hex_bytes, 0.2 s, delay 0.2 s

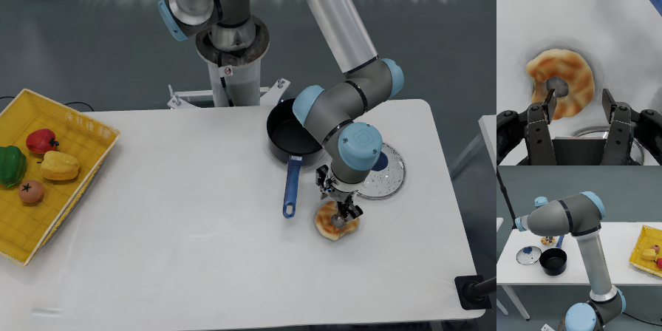R 190 950 368, 0 100 0, -52 0 86, 57. Camera 1000, -1 89 45, 100 1 0

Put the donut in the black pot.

7FC7FD8978008008005A1
